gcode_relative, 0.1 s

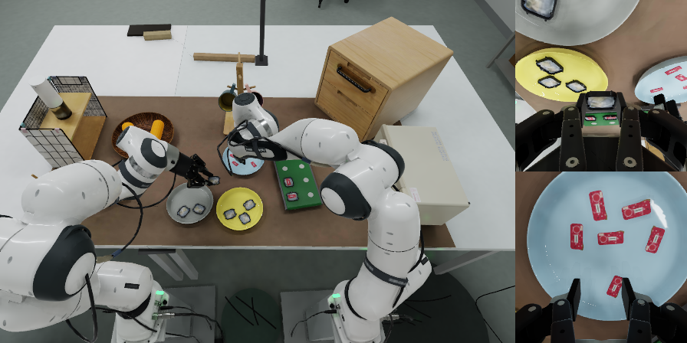R 533 14 52, 0 0 -100, 78 -62 0, 45. L 390 152 118, 2 -64 -76, 100 3 0, 37. Camera -156 -12 1037, 53 -2 -85, -1 -100 2

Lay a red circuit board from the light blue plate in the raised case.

T1 G91 G1 X-0.7 Y6.1 Z-1.0 A0.2 B0.1 C-0.1 S24.5
T2 G91 G1 X1.3 Y-0.5 Z-0.8 A-0.1 B0.1 C-0.1 S0.0
